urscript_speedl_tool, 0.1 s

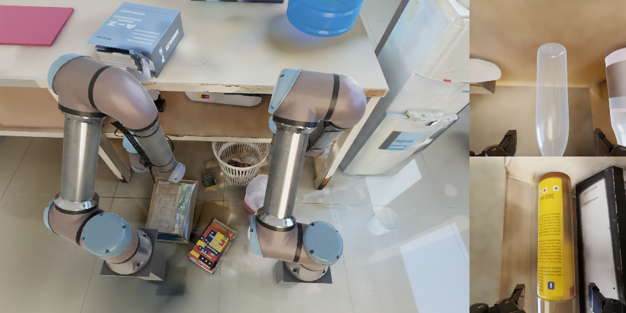R 431 799 759, 86 17 49, -49 0 87, 73. L -351 826 815, -7 24 97, -100 0 -7, 87. Camera 1362, 2 85 53, 100 -2 0

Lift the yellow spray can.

speedl(in_tool([-0.001, -0.001, 0.046, 0.00, 0.00, 0.00]), a=5) # right
rq_move(43) # right
speedl(in_tool([0.000, 0.000, 0.000, 0.00, 0.00, 0.00]), a=5) # left
rq_move(0) # left
